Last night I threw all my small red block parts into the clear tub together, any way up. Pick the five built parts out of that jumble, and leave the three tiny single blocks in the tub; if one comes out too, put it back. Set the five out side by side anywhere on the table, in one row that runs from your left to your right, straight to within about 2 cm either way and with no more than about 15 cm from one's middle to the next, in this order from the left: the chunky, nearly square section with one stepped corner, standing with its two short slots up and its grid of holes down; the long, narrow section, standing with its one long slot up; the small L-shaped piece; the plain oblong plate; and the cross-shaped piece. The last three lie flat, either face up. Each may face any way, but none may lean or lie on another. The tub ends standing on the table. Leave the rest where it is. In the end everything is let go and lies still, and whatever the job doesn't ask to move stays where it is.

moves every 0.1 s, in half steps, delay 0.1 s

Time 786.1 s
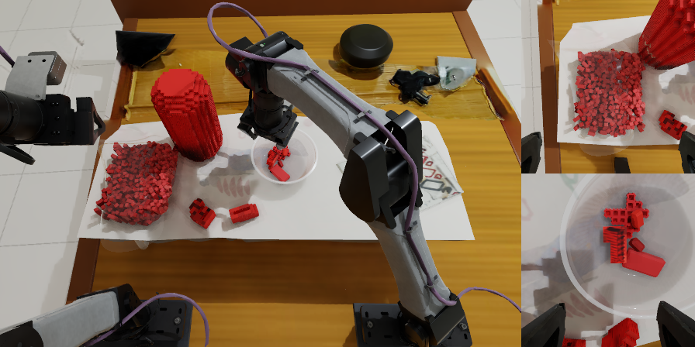C563 R500648345499600501590502456060 L421600323499588547600500502090

R500492492
R500494492
R500496492
R500496494
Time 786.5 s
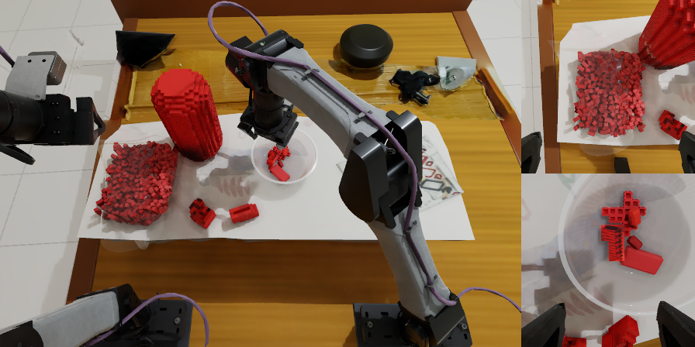C563 R500647344499600501589501455060 L421600323499588547600500502090

R500496496
hold
hold
hold
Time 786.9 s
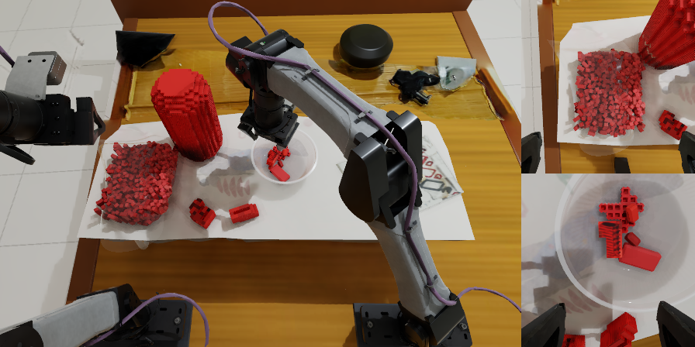C563 R500647344499600500589501455060 L421600323499588547600500502090

hold
R505504510509500510494
R509510518515500517494
R507540514513500515488
R495550524515500515488
R483556529517498513488
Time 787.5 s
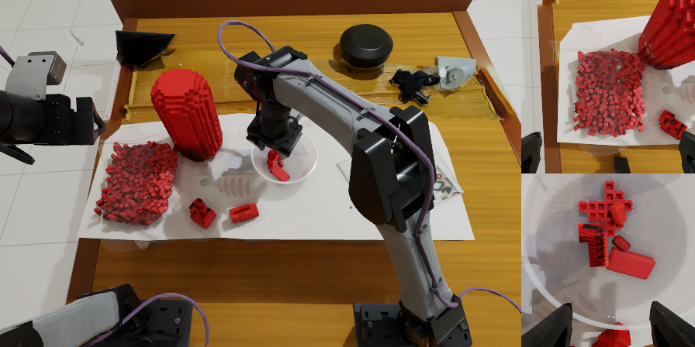C563 R503656342498600498589501454045 L421600323499588547600500502090

R481566523513496511492
R483558519510496507495
R485552517508496508500
R489542511506496504500
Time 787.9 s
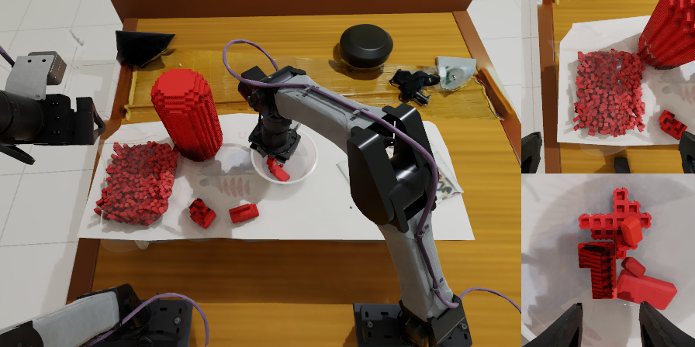C563 R501665344494600501588506454037 L421600323499588547600500502090

R496538504
R498526502
R500518502
R500514502502496500494
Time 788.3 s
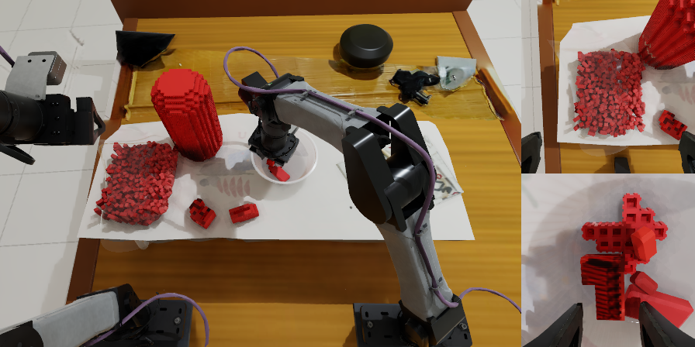C563 R501668344494600502588507454037 L421600323499588547600500502090

R500512500500496500494
R502514500500496500488
R502514500500496500488
R502512498500498498488
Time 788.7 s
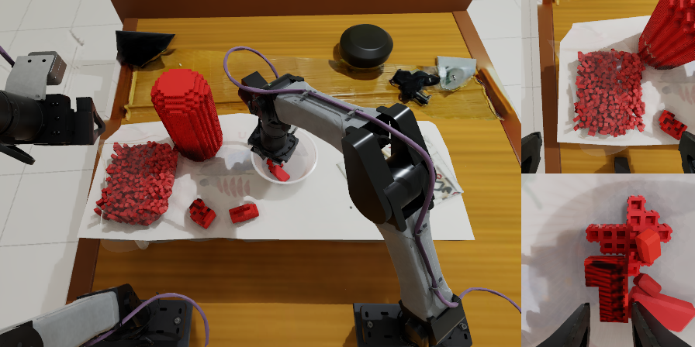C563 R501669344493600503589507455021 L421600323499588547600500502090

R500508498500498500489
R500504500500500500490
R502502502500500500491
R502502500500500500494
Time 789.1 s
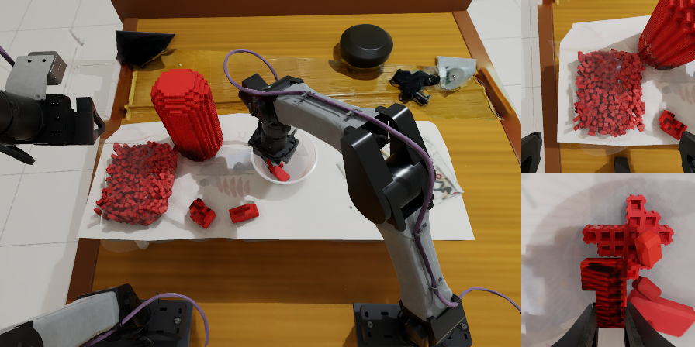C563 R501670344494600502589507455016 L421600323499588547600500502090

R500502498500500500494
R502496496498500498504
R504488494
R506462494
R508436492496500496500
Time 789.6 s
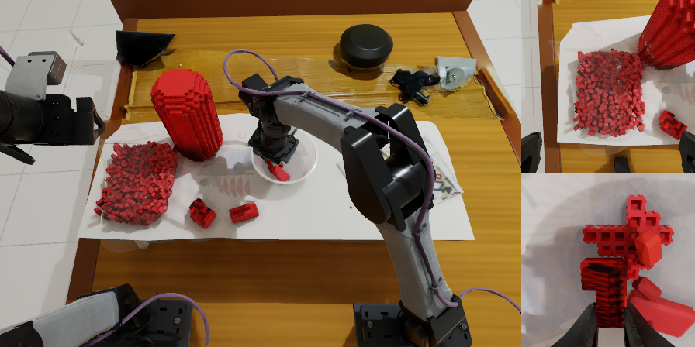C563 R501670344494600502589507455016 L421600323499588547600500502090

R508402494
R504372500
R502388500502500502500
R506412496
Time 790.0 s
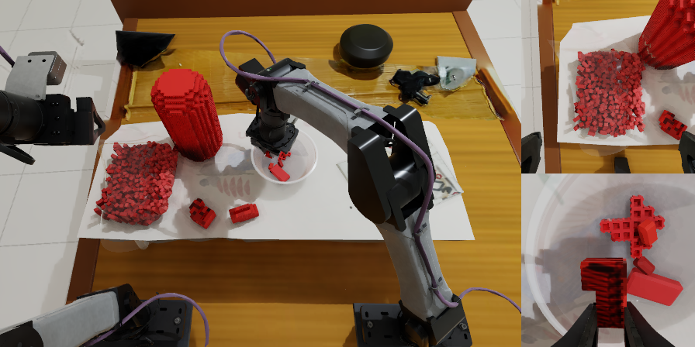C563 R500657346493600503589507456016 L421600323499588547600500502090

R509444489
R506454492
R506468494
R504472496
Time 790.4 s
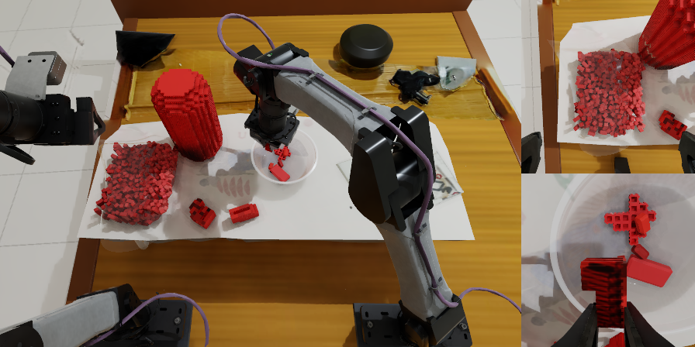C563 R500653345494600501590506456016 L421600323499588547600500502090

R502472498
R500472500
R500476502
R500480502
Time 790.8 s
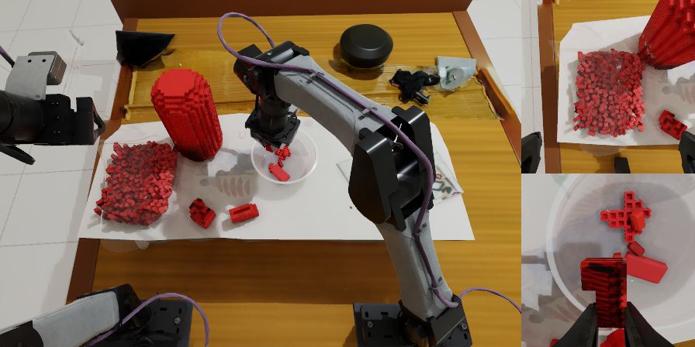C563 R501652344495600501590505456016 L421600323499588547600500502090

R500484500
R500486500
R500488502
R500488502
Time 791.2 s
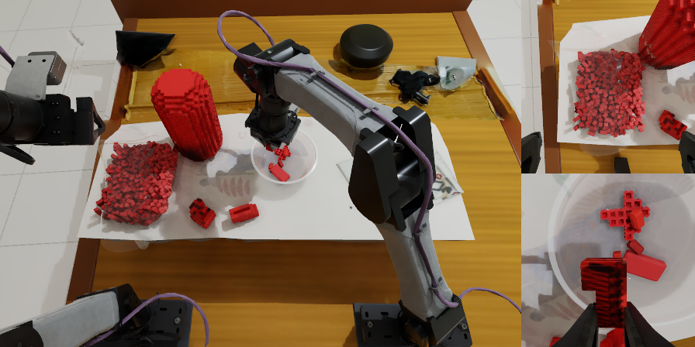C563 R501651344495600500590505456016 L421600323499588547600500502090

R498488502
R498490502
R500494502
hold
hold
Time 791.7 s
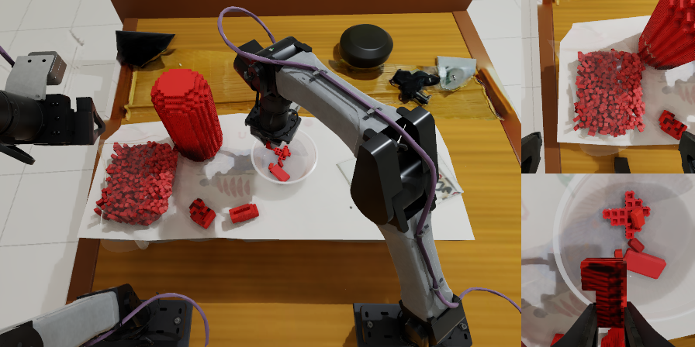C563 R501650344494600501590506456016 L421600323499588547600500502090

hold
R502494494506504498500
R503484486512506493500
R513474441521510481500
R519468405529514470500
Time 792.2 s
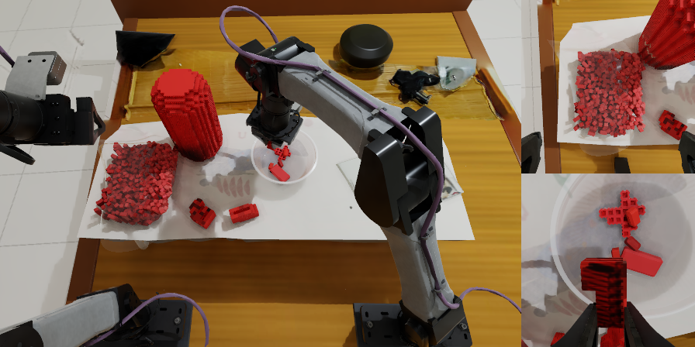C563 R503647342496600505588506453016 L421600323499588547600500502090

R517480367536514466500
R515492361544514468500
R520536383543516474500
R519572411541516480500
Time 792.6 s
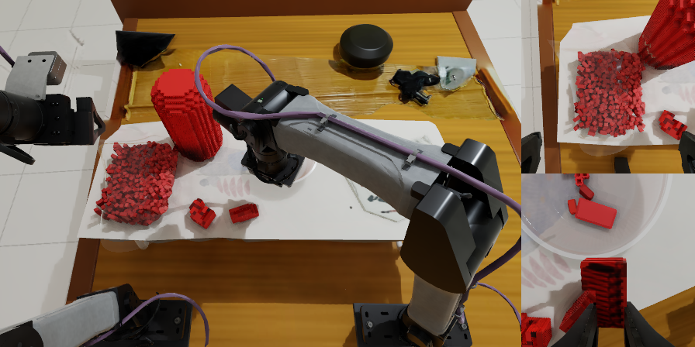C563 R504643318509598517589499454016 L421600323499588547600500502090

R515602449531514486500
R511614475526512491500
R502604502520510497500
R497598512516506497500
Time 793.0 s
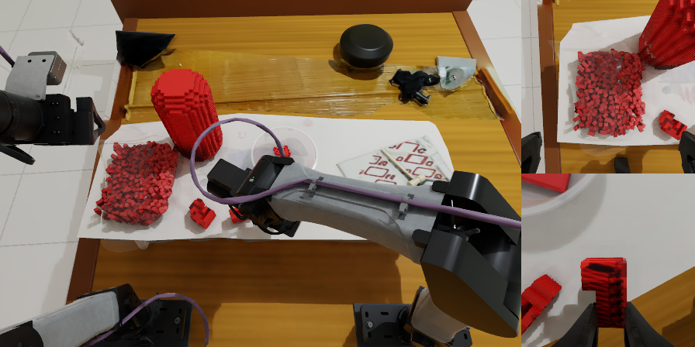C563 R508658305517595527587498451016 L421600323499588547600500502090

R497590512512504495500
R502584508508500492500
R508564504506500492500
R510550503506500492500
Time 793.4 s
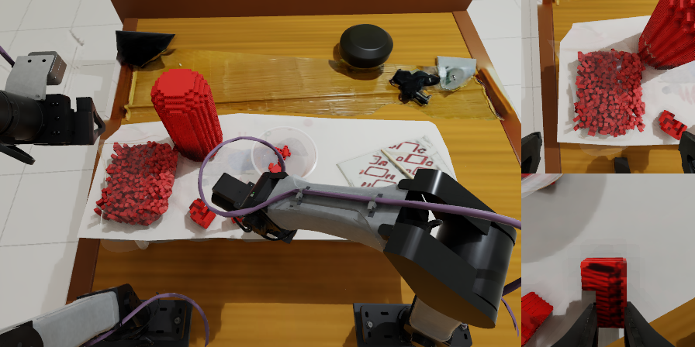C563 R506668306516594529586501449016 L421600323499588547600500502090

R512538501505500490500
R516534499503500488500
R518532499503500486500
R520530497501500486500
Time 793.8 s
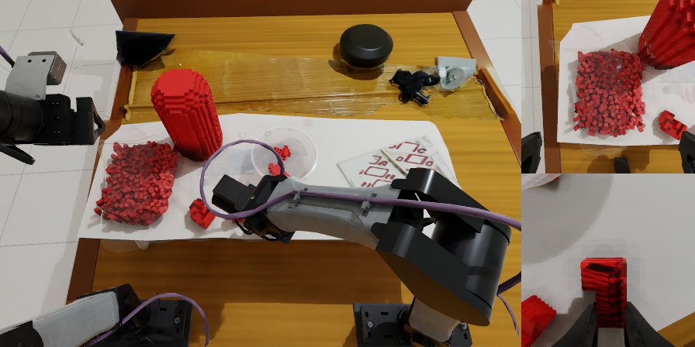C563 R505669306514594530586503449016 L421600323499588547600500502090

R522530497501500486500
R520530497501500486500
R518526495501500488500
R512514497502500492500
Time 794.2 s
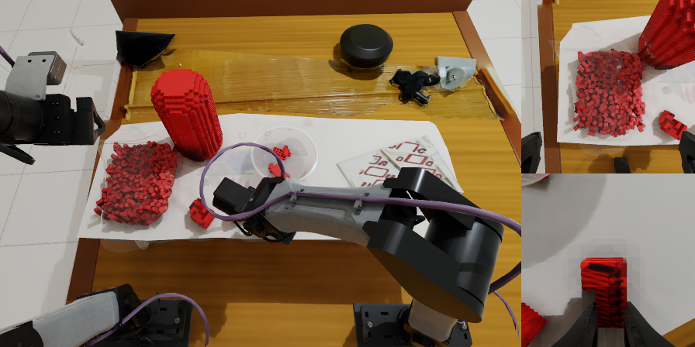C563 R507671306518594530586500449016 L421600323499588547600500502090

R504504500
hold
hold
hold
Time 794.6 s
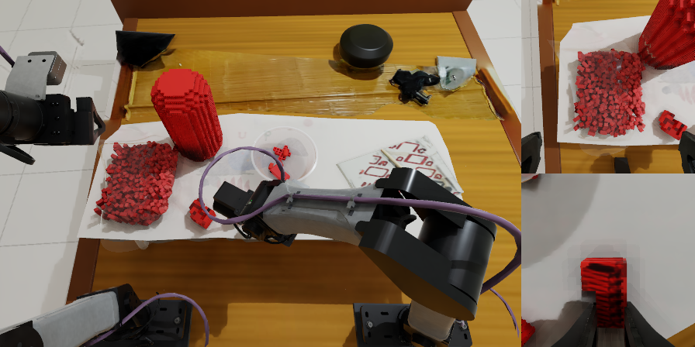C563 R508672306520593531586499449016 L421600323499588547600500502090

hold
R502502498500500500521 L508504498498508502500
R502502498500500500521 L518508495496514504500
R502490496498498498514 L548522492491540511494
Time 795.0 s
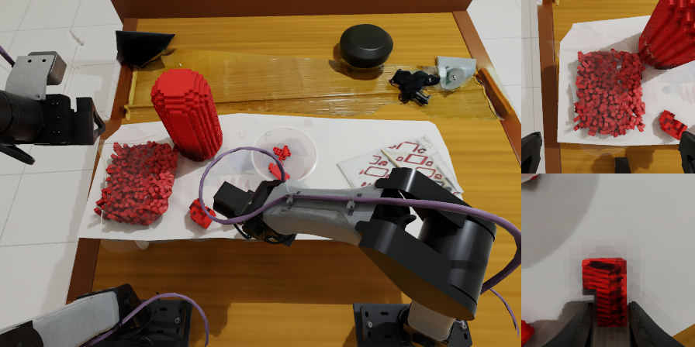C563 R508673306520593531586498449036 L422600323499588547600501500090

R502478496 L577536486485562515494
R508442494496496500500 L601550481481584521493
R512404491494492502500 L611556478481594525500
R540368492491484511500 L613560478481600525495
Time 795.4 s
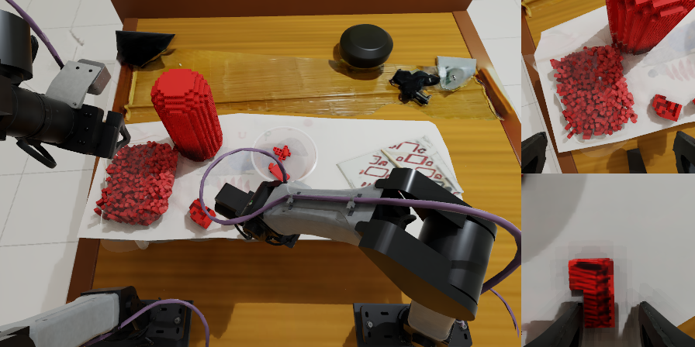C563 R510670305523593530586495450036 L437605322509591540593507463081

R568350492487476515500 L611562482481600527500
R612366488483468515511 L605564486483598527495
R639394479482460509511 L602566491485598525500
R649418468484452505516 L604572503487602525495
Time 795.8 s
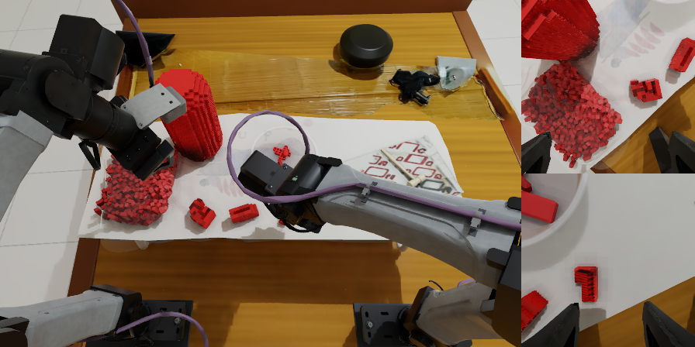C563 R524648306511595530590503457047 L456614319515596525560511421075

R643422469490446505511 L609576514487606523500
R637422471498442504516 L616584530487612521495
R633424471504438502511 L618582544489616517500
R625428471508438496516 L619578552491616511495
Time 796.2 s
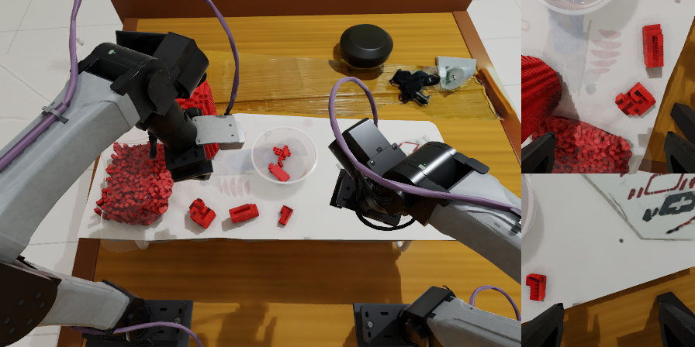C563 R547636305506595532595505469065 L472627322513599508516506401070

R617432472512438491511 L617578550488614507500
R591442475512442491516 L612574544486610503495
R569442482514448491511 L608570536484606501500
R536450492514456495506 L589554523484592501495
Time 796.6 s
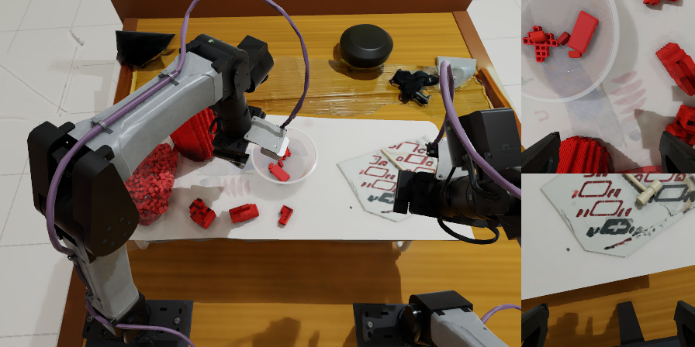C563 R572627301506593535599499485088 L493642336509600498456502410063

R516458497512466497500 L575542514484578501500
R496468500512474501500 L548520501488556499500
R488472503512480505500 L532506494490538499500
R486474507512486505500 L509502478488522501500
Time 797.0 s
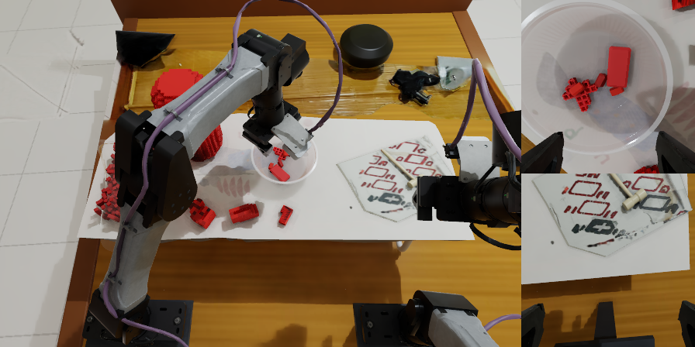C563 R576625300506593536600496494089 L504646342510599496432504427060

R486474507512490507500 L503502474486514503500
R486472509514492507500 L498510470484508505500
R486472509514492507500 L499510472484506503500
R488476509512494505500 L499512472486504503500
